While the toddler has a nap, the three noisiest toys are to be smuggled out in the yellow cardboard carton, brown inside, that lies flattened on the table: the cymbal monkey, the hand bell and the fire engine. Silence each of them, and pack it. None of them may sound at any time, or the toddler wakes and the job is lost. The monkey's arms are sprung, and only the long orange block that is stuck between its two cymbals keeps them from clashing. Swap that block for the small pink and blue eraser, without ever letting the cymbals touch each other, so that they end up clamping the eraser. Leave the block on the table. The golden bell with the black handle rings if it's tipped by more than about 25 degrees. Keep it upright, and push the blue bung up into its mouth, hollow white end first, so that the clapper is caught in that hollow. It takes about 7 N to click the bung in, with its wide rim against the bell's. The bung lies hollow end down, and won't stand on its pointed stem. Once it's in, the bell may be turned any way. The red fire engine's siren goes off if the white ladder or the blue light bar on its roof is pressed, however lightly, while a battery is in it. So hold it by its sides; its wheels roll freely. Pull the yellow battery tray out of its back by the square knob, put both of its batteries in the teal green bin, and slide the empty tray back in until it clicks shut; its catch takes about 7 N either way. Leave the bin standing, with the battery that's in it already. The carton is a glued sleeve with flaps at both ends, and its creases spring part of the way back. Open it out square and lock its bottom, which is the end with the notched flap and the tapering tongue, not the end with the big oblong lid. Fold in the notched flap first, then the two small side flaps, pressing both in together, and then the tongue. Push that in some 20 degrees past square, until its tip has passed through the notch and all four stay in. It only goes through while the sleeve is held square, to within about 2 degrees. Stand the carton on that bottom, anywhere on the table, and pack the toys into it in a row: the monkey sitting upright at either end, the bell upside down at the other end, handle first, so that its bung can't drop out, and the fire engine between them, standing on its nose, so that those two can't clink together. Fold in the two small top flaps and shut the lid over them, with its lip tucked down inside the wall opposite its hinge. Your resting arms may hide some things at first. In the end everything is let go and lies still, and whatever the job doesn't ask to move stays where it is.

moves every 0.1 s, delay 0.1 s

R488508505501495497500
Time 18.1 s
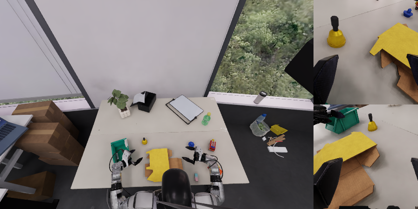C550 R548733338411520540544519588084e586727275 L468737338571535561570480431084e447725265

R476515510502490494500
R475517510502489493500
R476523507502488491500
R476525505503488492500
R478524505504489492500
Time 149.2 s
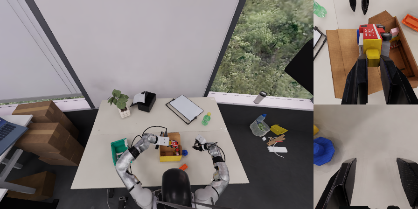C550 R573748359453576544570502572049e590704293 L519706344566574515481535408015e457681304

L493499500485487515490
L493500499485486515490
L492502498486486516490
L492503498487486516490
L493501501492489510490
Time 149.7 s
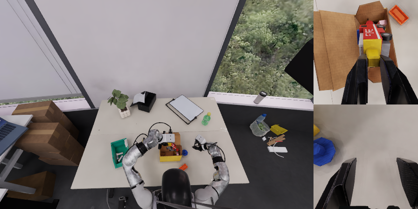C550 R573748359453576544570502572049e590704293 L519707341544590505490511401015e467674307

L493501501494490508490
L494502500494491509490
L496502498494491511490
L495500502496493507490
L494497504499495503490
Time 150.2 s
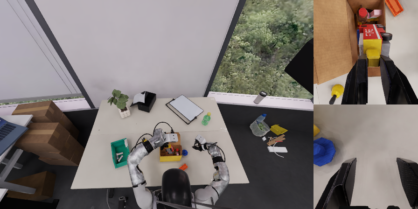C550 R573748359453576544570502572049e590704293 L518709339529596499500499400015e474671308

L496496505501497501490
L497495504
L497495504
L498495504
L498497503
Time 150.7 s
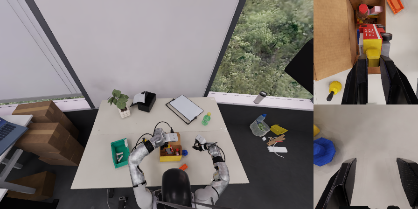C550 R573748359453576544570502572049e590704293 L517709340528596499503498400015e475670309

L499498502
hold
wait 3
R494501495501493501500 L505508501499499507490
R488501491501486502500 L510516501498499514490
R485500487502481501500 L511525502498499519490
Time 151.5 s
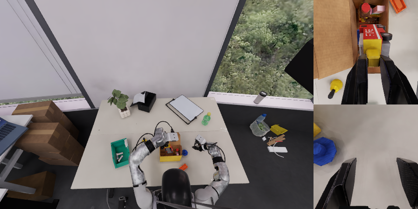C550 R572748358450575543567502574049e590704293 L519710340523597499503499400015e477670309

R486501485501480500500 L507530504499498519490
R486501483501480501500 L504532504500498513490
R487500483501480501500 L502533504500497508490
R488500482501480501500 L501531503500498504490e509512504
R488501481501480500500 L502528502501499504490e509511503
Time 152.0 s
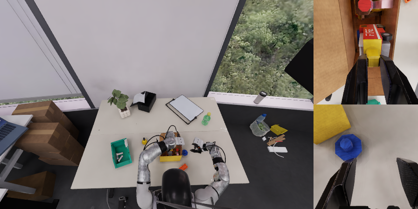C550 R565747352437572528543502590049e590705293 L523723341502600499504499400015e490675311

R487502481501480500500 L502524499
R486503483500482501500 L502521499
R489504487500487501500 L501514499
R495503493500493500500 L503512499
R499502497500497499500 L504511498
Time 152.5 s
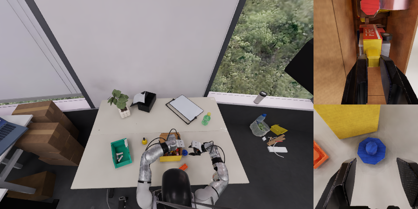C550 R560747346431571513520501598049e590706293 L523732341499600500504500400015e492679313

R500503498 L503510498
R500503499 L502509498
R500502499 L502509498
R500502499 L502508498
L502507498
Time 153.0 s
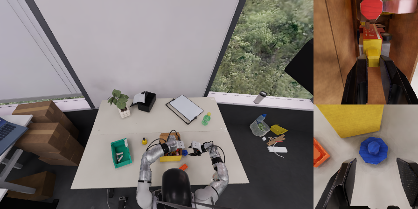C550 R560747345431571512518501598049e590706293 L524735341499600500505500400015e493681313

L503508498
L503506497
L502506497
L502506496
L502505496
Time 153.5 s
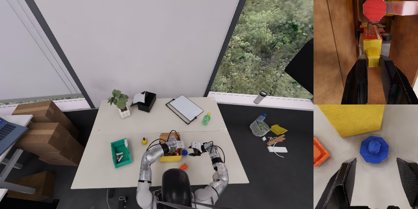C550 R560747345431572512518501598049e590706293 L524736342499600501505501400015e493682313

L502505496
L502506496
L501505496
L500505496
L500505496
L500505496
L500505496
L500505496
L500505496
L500504496
L500504496
L500505496
R491508501500500500491 L500502498499500500509
R482517502499500500491 L500500500500500500500
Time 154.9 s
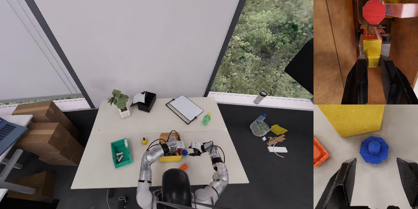C550 R560747345431571512517501598047e589706293 L525736342500600501505501400015e493682313

R480521502499500499485 L500501500500500500514
R483522501499501499489 L499501500500500500514
R492514500499501499494 L499497500500500500508
R498508499 L499494500
R502503499 L499481500
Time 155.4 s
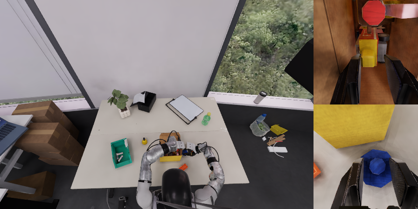C550 R552754346431571511517501599030e586709295 L525737342500600501504501400028e493682313

R501502500 L499471500
R501502499 L498472501
R501502500 L497477501500498500507
R501502499 L497480501500498500507
R501502499 L497481502
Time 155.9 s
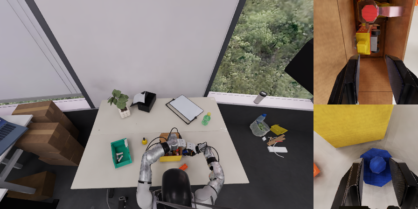C550 R552754346431571511517502599030e586710295 L525727341500600501504501400032e493676312

L497485502
L497487503
L497488503
L496488503
L497489503
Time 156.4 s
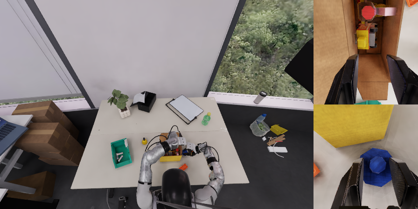C550 R552754346431571511517502599030e586710295 L525722341501600500504500400034e494673310

L497489503
L496491504
R500501499500501500470 L497494503e503492496
R500501499500501500470 L497496503e503494496
R500501498499500500484 L498498501
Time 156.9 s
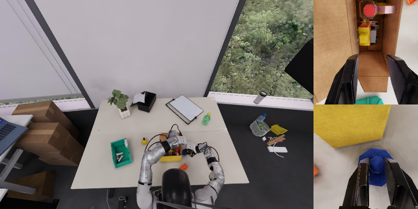C550 R552754346431571512518500598017e586710295 L525719342500600501504501400034e494671309

R500501499499500500484 L498500501
R500501499499500500484 L498499501
L498498501
L499499501
hold
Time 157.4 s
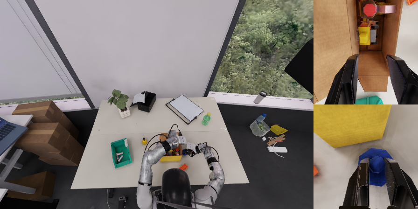C550 R552754346431571512518500598017e586709295 L525719342500600501504501400034e495671309

hold
hold
hold
R500489499 L492497505501494495500
R500479499 L485494509503488489500
R499473504507502495490 L480493509503485485500
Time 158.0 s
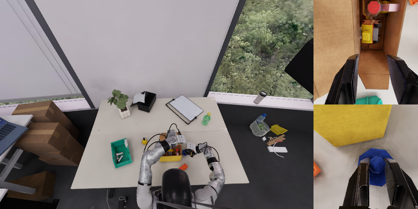C550 R553754345432573510518503598017e587709295 L523718344503600503510503401034e492670309

R497467513516503492490 L482494506503485485500
R496466516521504488490 L481494505504486485505
R496466517522505487490 L480494505504486485505
R496468515523505487490 L478495505506487485500
R496469514523505487490 L479496506508487485500
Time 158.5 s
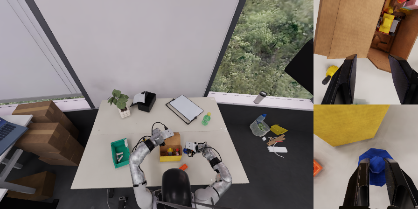C550 R554745347447581526524485596017e592702291 L510715349523596513538504407038e474672309

R495470513524504487490 L480498508510487486500
R495469512524504487490 L482498510511488486500
R496469511525504488490 L484499512512487488500
R497468510526504489490 L486500513514487488500
R498469510527504490490 L489502514515487489505
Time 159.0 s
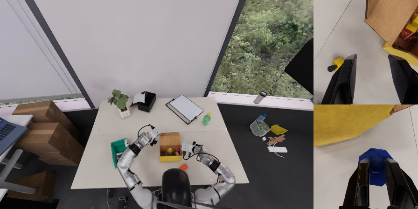C550 R553738349467580550523455586017e594698289 L497717355534588534561507421038e458679304

R498468509527504490490 L490503514516487490505
R499467509528503491490 L492504514516486491500
R500467509528502491490 L493505513516485491500
R500468509528500492490 L494507513517485491500
R501469509528499493490 L494507512517485492500
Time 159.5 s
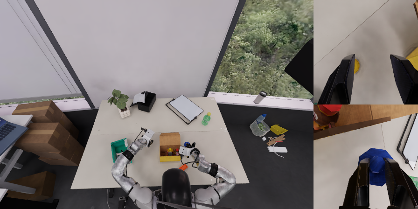C550 R554730351482564575518427566017e594698289 L488724360531575558580513441043e450689299

R500469508528497494490 L494507511518485492500
R501467508529496494490 L493507510518484492500
R500466507529494495490 L492507508518483492505e494526489
R498466505529492495490 L491506506518483492505e497528490
R495465503528491496490 L490505504519484492500
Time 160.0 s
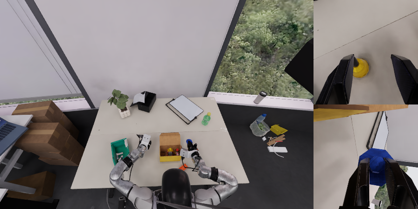C550 R557723353486538592507408539017e596698285 L483734363518560578594514468046e446698294

R493465501528490496490 L489502504520484493500
R491466498528489496490 L490504501520484492500
R491466497527489495490 L490506498519483492500
R490467494527489495490 L489511497518483491500
R489467492527488495490e503502491 L489514497517483491500
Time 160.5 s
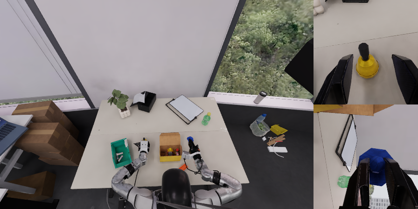C550 R556713353477507597496400506017e598697280 L477741363501539592600507496047e447711289

R486469488526488495490e502504492 L493506498512490494500
R484466486527488495490 L497498499508496498500
R480463483529488495490 L500494499504500500500
R480470480527489495490 L501497499
R479474478526489495490 L504498498
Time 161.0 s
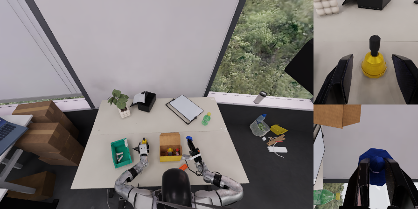C550 R551704349463478590489405472017e599699277 L474744363491528595600501509047e449718288

R479474476526490495490 L503498498
R478476475526490495490 L504497499
R477477473526490495490 L502497500
R476479473526491495490 L501498500
R475479472526491495490
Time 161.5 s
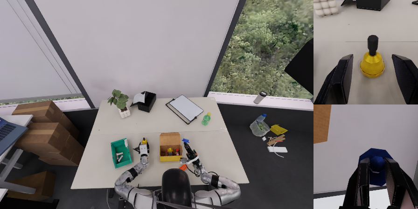C550 R543697341450455574486420442017e598703279 L475744363492528596600500509047e449718287

R474481473527492496490
R475483474527492496490
R474486475527493496490
R474488475527493495490
R472492475527494495490
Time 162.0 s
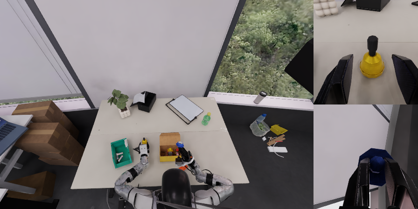C550 R532691332441437550488446417017e593710284 L475744362492527596600500509047e449718287

R472495476527494495490
R472499478526495496490
R475501480523495496490
R480502483519496496490
R484503486515497496490
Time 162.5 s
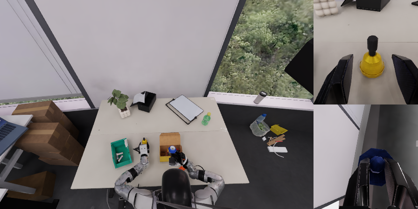C550 R520691325435428524491476403017e586717291 L475744362492527596600500509047e449718287

R486503488513497497490
R488502490511497498490
R490501491509497498490
R492500491508497499490
R492500491508497499490
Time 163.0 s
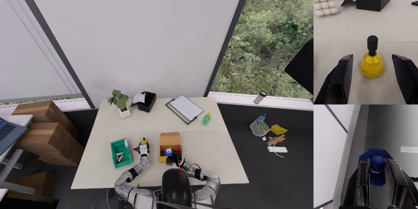C550 R515693323431428514491489401017e581719293 L475744362492527596600500508047e449718287

R492500491508497499490
R492500492508497498490
R494499493506497499490
R497497494505497499490
R498496495504498500490
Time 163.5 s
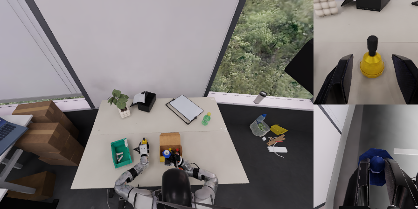C550 R513695321430429509492495400017e579720294 L475744362492527596600500508047e449718287

R499496495503498500490
R499496496503498500490
R499496496503498500490
R499497497
R499497498
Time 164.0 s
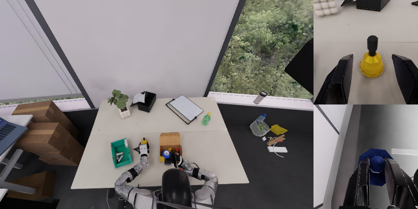C550 R512694321430429506493498400017e579720294 L475744362492527596600500508047e449718287

R499498498
hold
hold
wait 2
L500500509500500500493
L500500516500500500493
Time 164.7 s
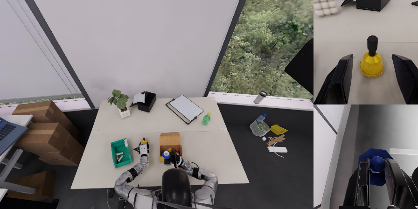C550 R512694320430429505494499400017e579720294 L475744363492527596600500508046e449718288

L498501518
L495503515499499500492
L496504512498499500492
L497503511
L497502509
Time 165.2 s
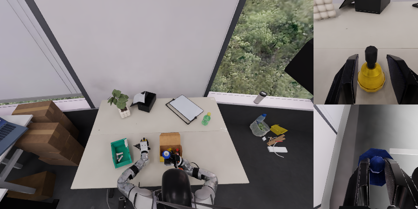C550 R512694320430429505494499400017e579720294 L475744369492527596600501508034e452719291

L497502508499499500492
L497502508500499500493
L498502509
L497501509
L498500506500499499494
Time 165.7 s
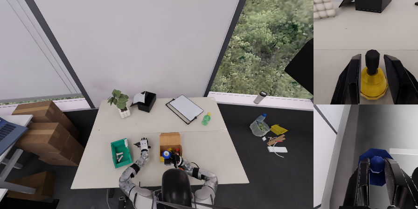C550 R512694320430429505494499400017e579720294 L475745372491527596600501509027e454720293

L498500503500499499494
L499499502
L500498502
L500498501
L500498501
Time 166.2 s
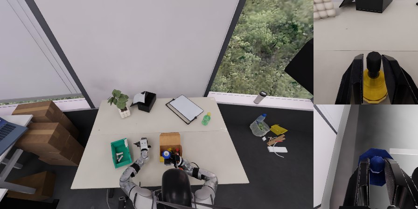C550 R512694320430429505494499400017e579720294 L474746373491527596600501509022e455720293

L500499501500500500495
L500499501500500500495
hold
hold
hold
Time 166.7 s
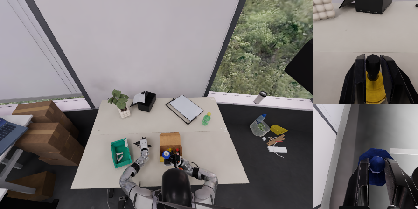C550 R512694320430429505494499400017e579720294 L475745373491527596600500509018e455720294

hold
L500500500500500500495
L500500500500500500495
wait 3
L500500500500500500484
hold
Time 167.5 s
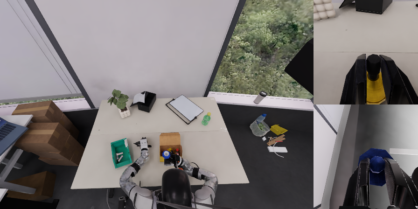C550 R512694320430429505494499400017e579720294 L474745374491527596600500509016e455720294

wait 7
L500498500
L500496500
L500490500
L500484500
L504477500500506500490
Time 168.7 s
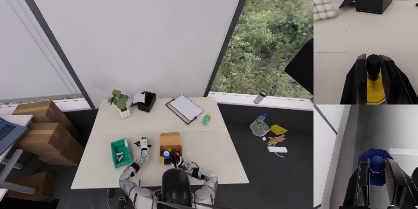C550 R512694320430429505494499400017e579720294 L474744373491528596600501509016e454719294

L509472499500512499490
L514469498500517499490
L518469497501520498490
L519468495501522498490
L519468493501522499490
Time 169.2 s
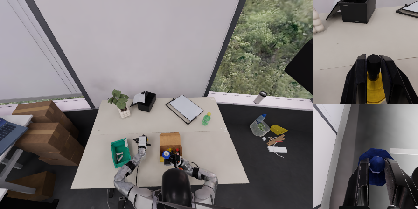C550 R512694320430429505494499400017e579720294 L478732373510528595599502489016e448710292

L519467491500522499490
L519466490500522499490
L518465488500521499490
L518464486500521498490
L518464483500521498490
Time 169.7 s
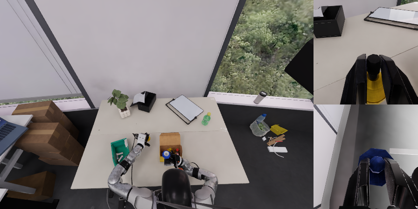C550 R512694320430429505494499400017e579720294 L485719368541529587590501457016e444700289

L517464481500522498490
L516463479501522499490
L515463478501521499490
L514463475501520498490
L514463473500521498490
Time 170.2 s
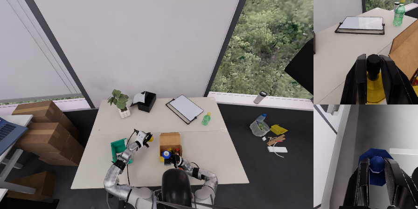C550 R512694320430429505494499400017e579720294 L492703359567529568571501430016e442691286

L513462471500521498490
L513462470500521498490
L510464468500520498490
L510465466500520498490
L509466465500520498490
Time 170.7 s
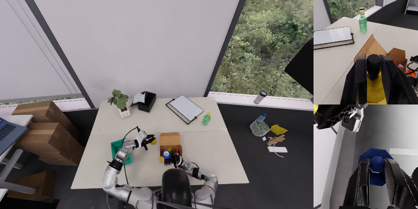C550 R512694320430429505494499400017e579720294 L498688345586528542544501410016e442686284

L509466463500520498490e502497503
L509469462499520498490
L508470461499520499490
L506476467498516500490
L505482473497514500490
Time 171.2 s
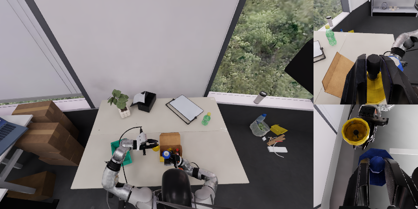C550 R512694320430429505494499400017e579720294 L503673327596526512513500401016e442683285

L503490484497509500490
L501494491498505499490
L499498497
L499498499
hold
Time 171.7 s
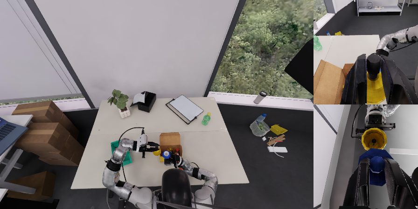C550 R512694320430429505494499400017e579720294 L504669321596527501501499400016e443682287

hold
hold
hold
hold
hold
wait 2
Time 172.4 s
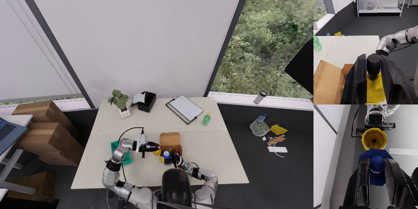C550 R512694320430429505494499400017e579720294 L504669321596526501502498400016e443682287

hold
L503501500
L506501500
L515503499
L523505499
L526506498
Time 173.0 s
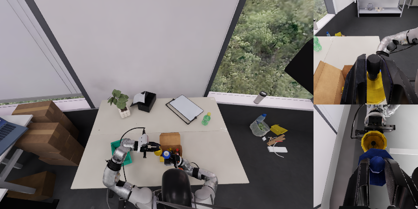C550 R512694320430429505494499400017e579720294 L507670321597526501502497400016e444682288

L525506498
L521508499
L518510499
L512513499
L508514499
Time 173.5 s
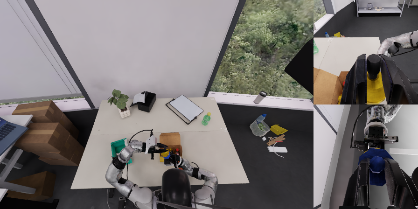C550 R512694320430429505494499400017e579720294 L516673320597526501502497400016e445684292

L504514499e499511503
L502513499e499511502
L500510499
R501499501 L500509500502500502490
R501499501 L500511501
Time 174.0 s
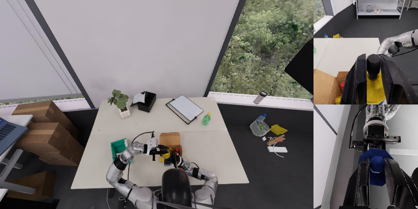C550 R512694320430429505495499400017e579720294 L517677320597523500501497400016e445687292

R501498501 L500514501500500503490
R501498500 L500514500500500504490
R501498499 L501514500499500504490
R501498500 L500513500499500503490
R500498500 L500512501499499503490
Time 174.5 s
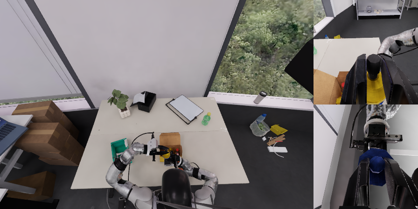C550 R512695320429429505494499400017e579720294 L517678320597523500501499400016e444689291

R500498500 L500511501498499504490
R501498500 L500511501498499504490
R501498500 L500511501498499504490
R500498500 L500511501498499504490
R500498500 L500510501498499504490
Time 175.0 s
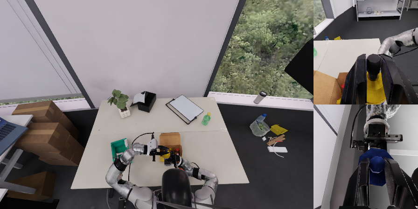C550 R512695320429430505495499400017e579720294 L517678320598522500500500400016e444689291

R501498500 L499510501498499504490
R501498501 L499510502498499504490
R501498500 L499510501498499504490e501504503
L499510502498499504490
L499510502497499504490
L499510502497499504490
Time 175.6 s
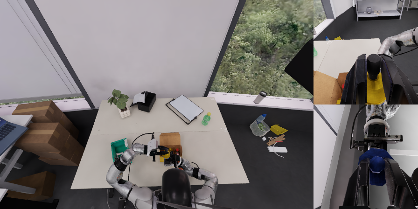C550 R512695320429430504495499400017e579720294 L517678320598522500500501400016e444690291

L499510502497499504490
L499510502497499504490
L499505502498499504490
L499500502498499504490
L499496502497499504490
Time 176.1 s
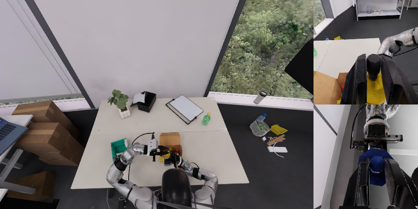C550 R512694319430429504495499400017e579720294 L518678319597523500500501400016e445689292

R500502501 L499494503497499503490
R500504502 L498496503497499502490
R500505502 L498498503
R499506502 L498499503
R499506502 L499499502
